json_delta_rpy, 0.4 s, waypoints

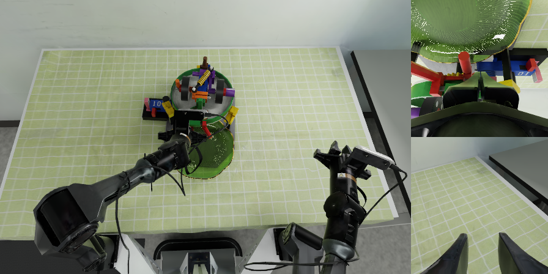R 238 -415 230, 81 -40 -43, -45 -89 -2, 26. L 345 33 141, 64 -6 -77, 9 100 -1, 0. Camera -3 1 868, 41 -4 -91, -4 -100 3

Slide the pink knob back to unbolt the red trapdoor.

{"right": {"position": {"x": 0.5, "y": 0.4, "z": 0.0}, "rotation": {"roll": -0.1, "pitch": 0.2, "yaw": -0.2}, "grip": 0.26}, "left": {"position": {"x": 0.5, "y": 14.0, "z": 4.0}, "rotation": {"roll": 0.5, "pitch": -0.6, "yaw": -0.3}}}
